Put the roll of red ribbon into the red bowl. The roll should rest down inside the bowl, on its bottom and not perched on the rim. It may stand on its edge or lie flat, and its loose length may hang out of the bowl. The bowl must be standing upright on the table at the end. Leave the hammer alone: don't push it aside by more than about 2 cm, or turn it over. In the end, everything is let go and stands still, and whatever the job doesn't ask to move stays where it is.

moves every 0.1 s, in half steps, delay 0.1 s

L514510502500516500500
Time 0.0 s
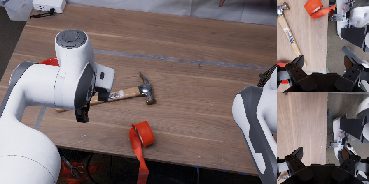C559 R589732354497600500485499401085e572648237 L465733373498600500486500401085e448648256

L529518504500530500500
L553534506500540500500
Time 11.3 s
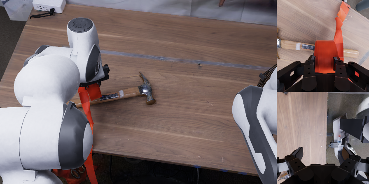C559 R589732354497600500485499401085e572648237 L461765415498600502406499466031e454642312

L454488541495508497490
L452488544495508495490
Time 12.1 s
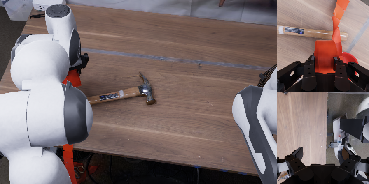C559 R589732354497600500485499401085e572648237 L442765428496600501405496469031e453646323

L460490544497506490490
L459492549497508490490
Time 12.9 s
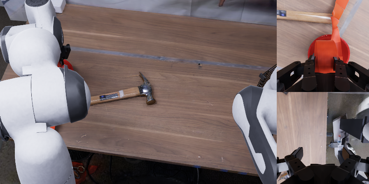C559 R589732354497600500485499401085e572648237 L424769440496600500404496472031e450653336

L486498530499506490490
L496496525501508490490
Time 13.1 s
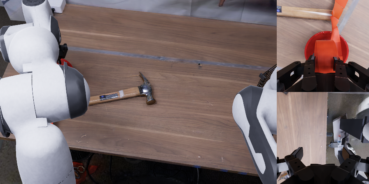C559 R589732354497600500485499401085e572648237 L421771442496600500404496472031e450655339

L505496519501508490490
L510494515501506490490
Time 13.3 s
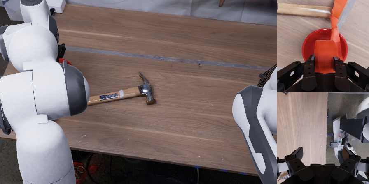C559 R589732354497600500485499401085e572648237 L419772444496600500404496473031e449656341

L512494514501506490490
L512494514501506490490
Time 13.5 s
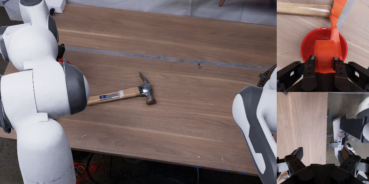C559 R589732354497600500485499401085e572648237 L419774444496600499404496473031e449657342

L511494517502506490490
L511492517502506490490
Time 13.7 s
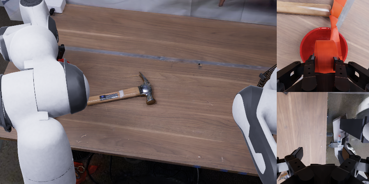C559 R589732354497600500485499401085e572648237 L418775445496600499404495474031e449658343

L512488514503506491490
L516484514503506491490
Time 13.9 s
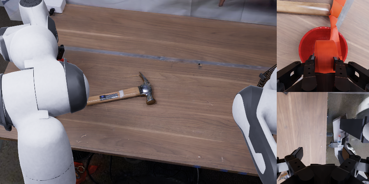C559 R589732354497600500485499401085e572648237 L417776445496600498404495474031e449658344

L518480513505506491490
L520478511505506491490
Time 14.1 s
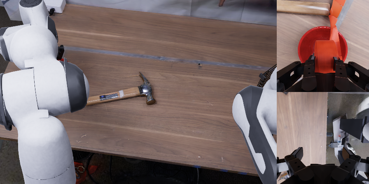C559 R589732354497600500485499401085e572648237 L417776445496600498403495474031e449659344

L520478511505506491490
L520478511505504491490
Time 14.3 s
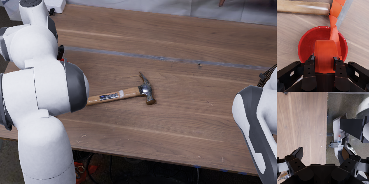C559 R589732354497600500485499401085e572648237 L417776445496600498403496475031e449659344

L518480510503504491490
L513482504501502494490
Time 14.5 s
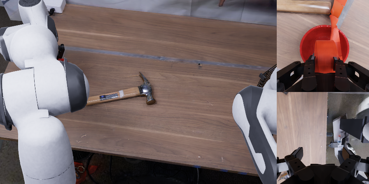C559 R589732354497600500485499401085e572648237 L418776446498600500403498476031e449659344

L510488497
L505492491
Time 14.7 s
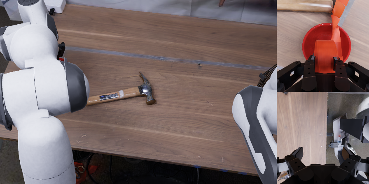C559 R589732354497600500485499401085e572648237 L419774448499600501403499476031e449659344

L502494490
L501496492
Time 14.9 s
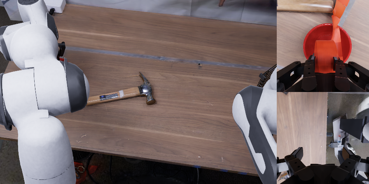C559 R589732354497600500485499401085e572648237 L419774447499600500403499476031e449659344

L501496494
L501498494
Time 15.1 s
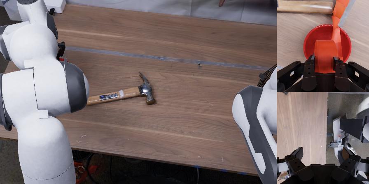C559 R589732354497600500485499401085e572648237 L419774447500600500403500476031e449658344

L501500496
L501502496
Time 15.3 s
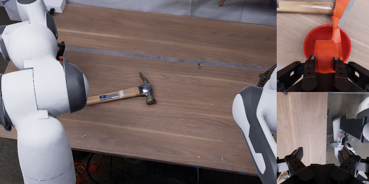C559 R589732354497600500485499401085e572648237 L419773447500600500403500476031e448658344

L501502496
L499502496
hold
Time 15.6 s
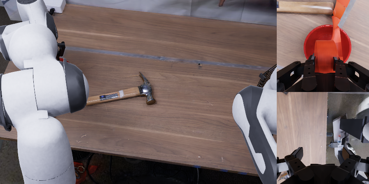C559 R589732354497600500485499401085e572648237 L420773447500600500403500476031e448658344

hold
hold
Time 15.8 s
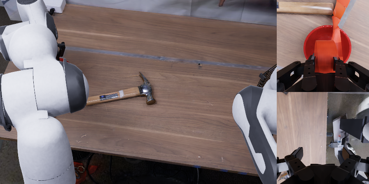C559 R589732354497600500485499401085e572648237 L420774446500600499403500476031e448658344

hold
hold
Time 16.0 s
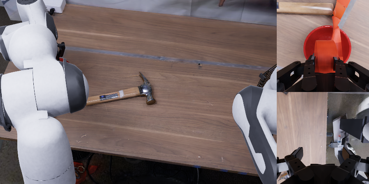C559 R589732354497600500485499401085e572648237 L420774446500600499403500476031e448658343

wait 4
L494518503
L490534503
L486554504
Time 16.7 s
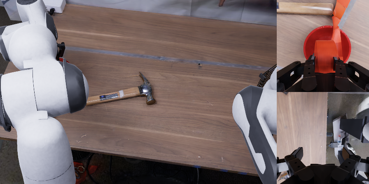C559 R589732354497600500485499401085e572648237 L419774446500600499403500476031e448658343

L487568508
L488564512
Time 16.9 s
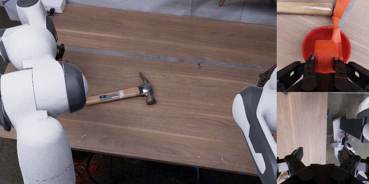C559 R589732354497600500485499401085e572648237 L418777445500600500403500476031e448659344

L492562513
L494554515
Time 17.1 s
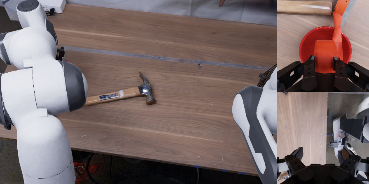C559 R589732354497600500485499401085e572648237 L418780445500600500403500476031e448660345

L496548515
L496542515
